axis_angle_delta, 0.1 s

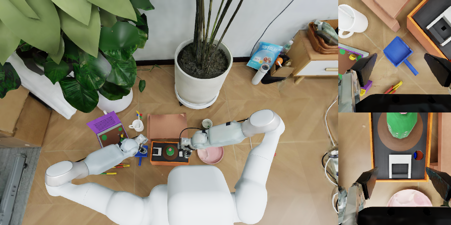R 335 -31 223, 3 28 -96, 99 -10 0, 80. L 386 258 217, 28 -10 -96, -74 -66 -15, 79. Camera 44 59 1506, 41 0 -91, -5 -100 -2

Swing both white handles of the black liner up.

right position: 0.1 -0.3 0.0; rotation: -0.75 -0.61 0.26 0.5; gripper: 8.0
left position: 0.2 -2.1 0.6; rotation: 0.05 0.14 -0.99 10.1; gripper: 8.0
